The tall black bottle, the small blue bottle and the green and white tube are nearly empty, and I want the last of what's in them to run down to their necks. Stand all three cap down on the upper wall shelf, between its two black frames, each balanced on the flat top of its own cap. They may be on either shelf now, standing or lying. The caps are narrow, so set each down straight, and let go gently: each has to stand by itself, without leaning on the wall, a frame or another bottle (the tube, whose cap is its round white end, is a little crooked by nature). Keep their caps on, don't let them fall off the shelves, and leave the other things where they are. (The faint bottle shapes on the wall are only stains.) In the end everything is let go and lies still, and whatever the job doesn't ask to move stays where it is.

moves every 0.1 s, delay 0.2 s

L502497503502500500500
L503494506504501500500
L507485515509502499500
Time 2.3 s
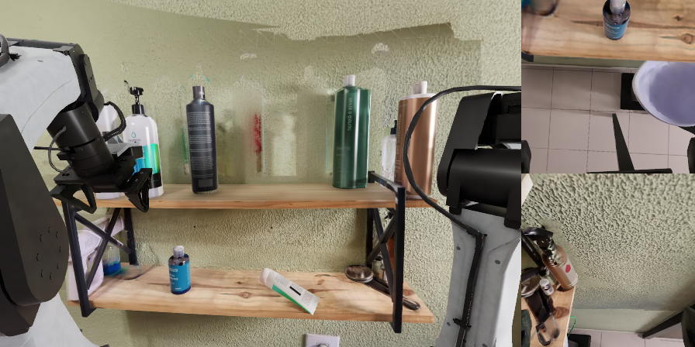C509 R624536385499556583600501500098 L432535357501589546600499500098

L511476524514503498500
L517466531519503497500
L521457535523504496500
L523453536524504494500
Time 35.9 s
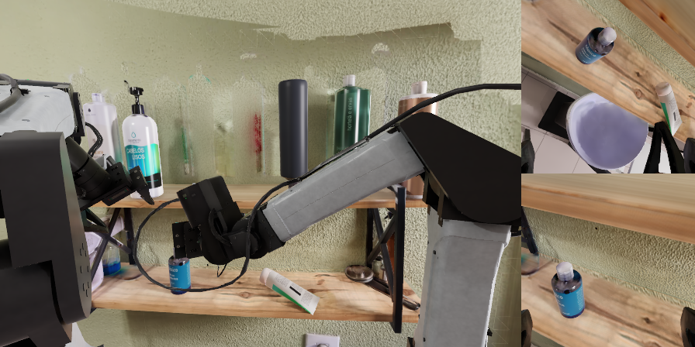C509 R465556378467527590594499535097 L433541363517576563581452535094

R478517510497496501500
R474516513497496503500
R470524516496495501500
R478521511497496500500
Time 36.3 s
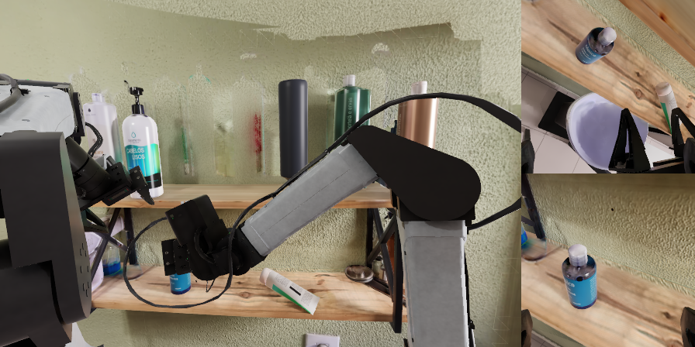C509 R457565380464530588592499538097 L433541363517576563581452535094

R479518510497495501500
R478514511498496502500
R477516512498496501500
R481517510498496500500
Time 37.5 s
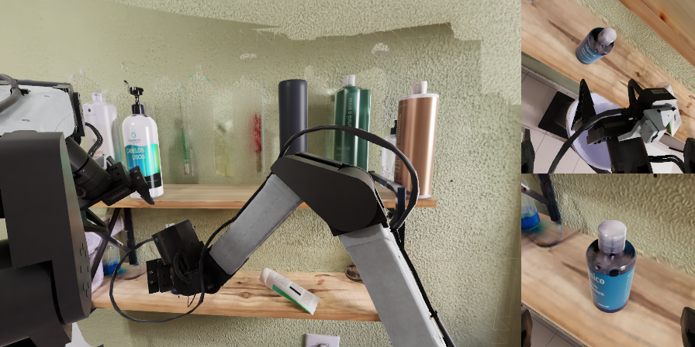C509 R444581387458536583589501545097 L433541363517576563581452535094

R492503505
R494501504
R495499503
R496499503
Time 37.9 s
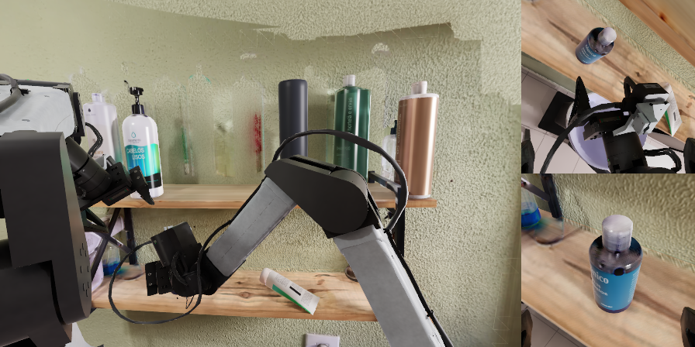C509 R442583388457537582589501546097 L433541363517576563581452535094

R496499503
R496499503
R497499503
R498499502
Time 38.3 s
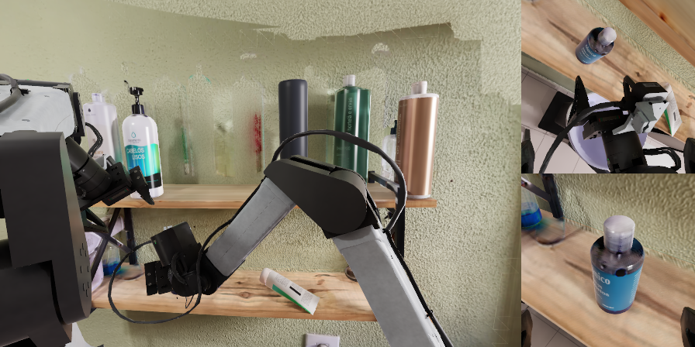C509 R442583389457537582589502546097 L433541363517576563581452535094

hold
hold
hold
hold
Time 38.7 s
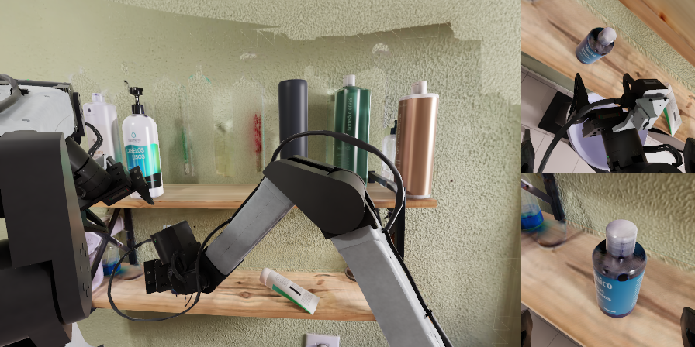C509 R441583389456536582589502546097 L433541363517576563581452535094

R500505513501500501486
R499510525501499502486
R495515533501499501493
R491516530
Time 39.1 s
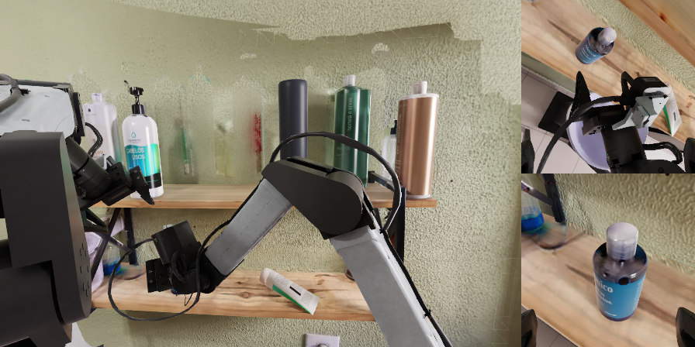C509 R440583391456535582588503546087 L433541363517576563581452535094

R487510521
R486506515
R489504513
R491505512
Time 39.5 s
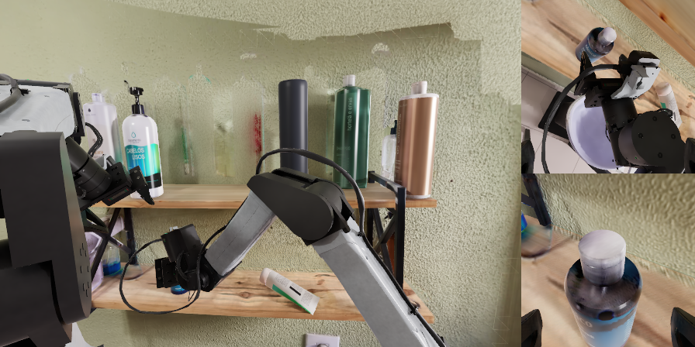C509 R438588402456535583589503546084 L433541363517576563581452535094

R494507510
R495506507
R497507505
R498507504
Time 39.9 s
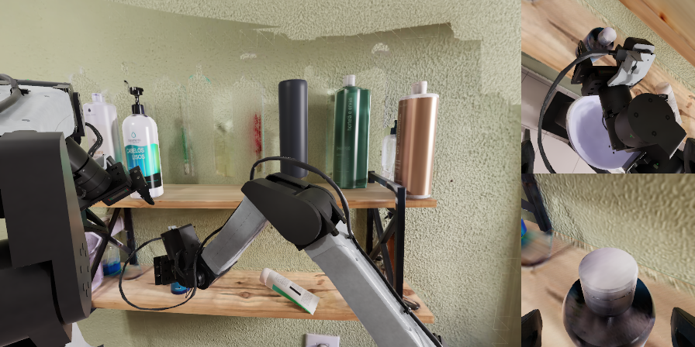C509 R435589406455534583588503547084 L433541363517576563581452535094

R499509504499499499500
R499509504
R499506503499500499500
R499503502
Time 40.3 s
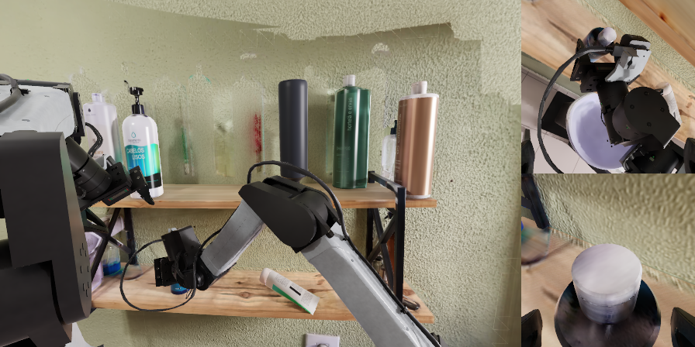C509 R435592408455535582588503547084 L433541363517576563581452535094

hold
hold
R500503499
R501503499
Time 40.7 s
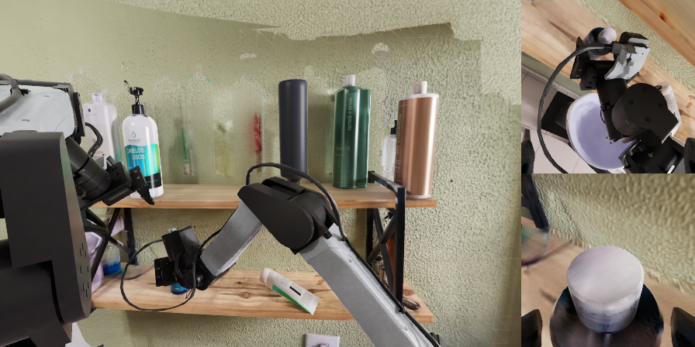C509 R434592409455535582588503547084 L433541363517576563581452535094

R500503499
R500502499
hold
hold
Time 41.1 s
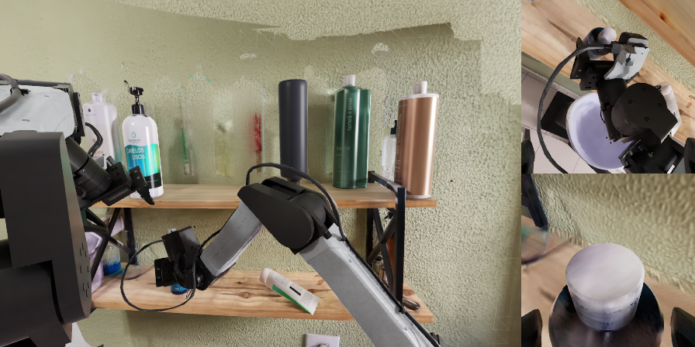C509 R434593408455535582588503547084 L433541363517576563581452535094

hold
hold
R500500500500500500460
R500500500500500500460
R500500500500500500479
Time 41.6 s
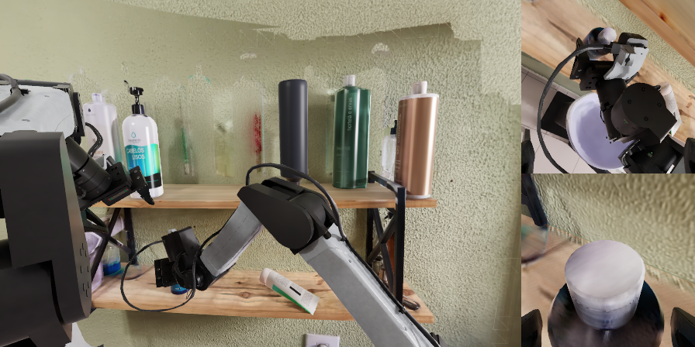C509 R434593408455536582588503547073 L433541363517576563581452535094

R500500499500500500486
R500500499500500500486
R500500499500500500486
hold
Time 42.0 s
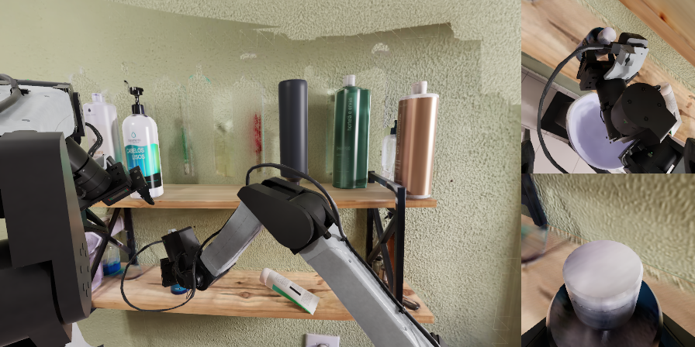C509 R435593408455536582588502547057 L433541363517576563581452535094

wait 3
R500493499
R500486498
R500477497
R501469496
R501469497
R500470499502500503490
R499470500503500504490
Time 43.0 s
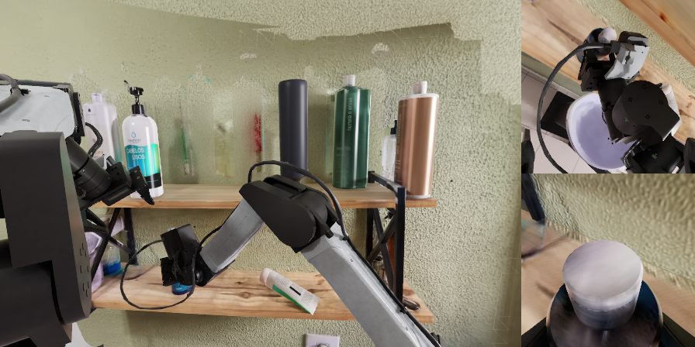C509 R435593408457539581588500547057 L433541363517576563581452535094

R499471500503500505490
R498471500503500505490
R498471500503500505490
R498471500503500505490
R498473500503500505490
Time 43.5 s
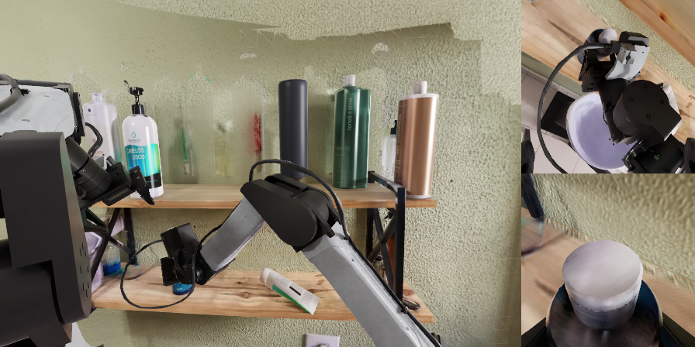C509 R436592408457540581588500547057 L433541363517576563581452535094

R498481500503500504490
R499492500
hold
R500504499
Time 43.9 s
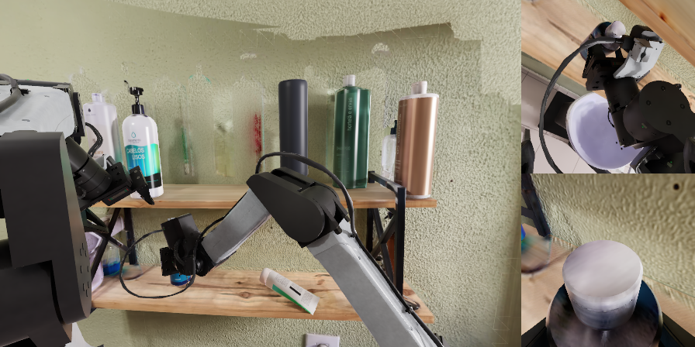C509 R435585408455536582588502547057 L433541363517576563581452535094

R500504499
R500504499
R500504499
R501505499
R501505499
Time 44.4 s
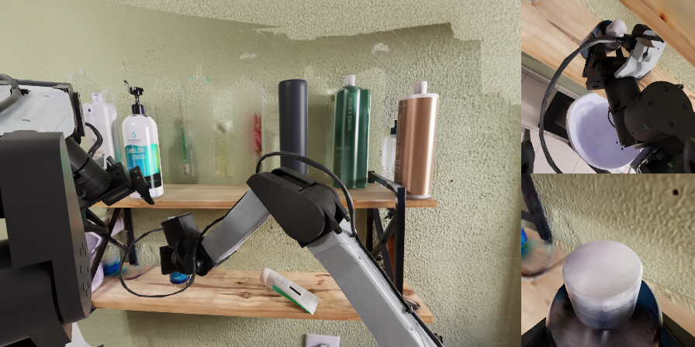C509 R435584408455535582588503547057 L433541363517576563581452535094

R501505499
R501505499
R500504499
R500504500
R500503500
R500503500
R500503500
R500503500
R501502496500501501490 L501498501501500499490
R501501493500501502490 L502497501501500499490
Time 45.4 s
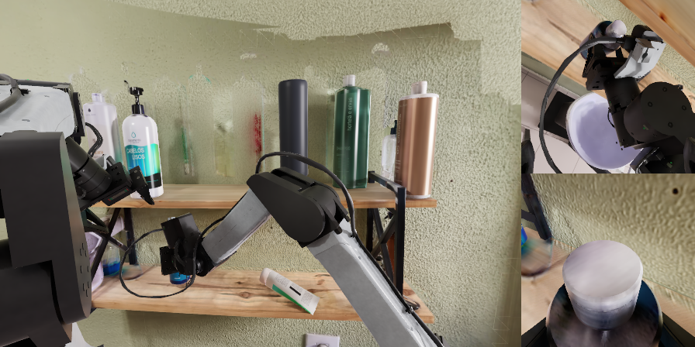C509 R435585408455535582588503547057 L433541363517576563581452535094

R504498483500502508490 L506492503503501498495
R506491475500504513490 L509488504504501497500
R510483468500506519490 L512482505506502496500
R512469465501507524490 L514477507507502495500
